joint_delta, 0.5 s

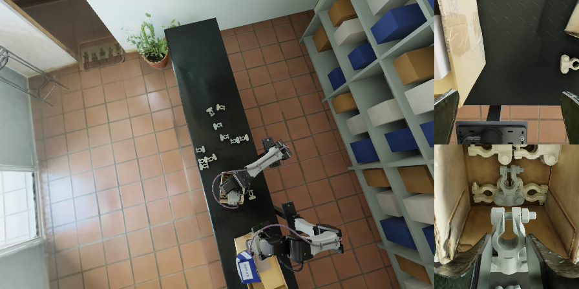R joints 19 101 96 -73 -15 -48, 322 -96 184, 12 31 -94, 94 -35 0, 28. L joints -14 85 112 -86 -8 -11, 277 175 329, 52 1 -85, -1 -100 -1, 87. Camera 411 -145 1331, -4 -17 -98, -97 25 0

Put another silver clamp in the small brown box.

R499506383615499497472
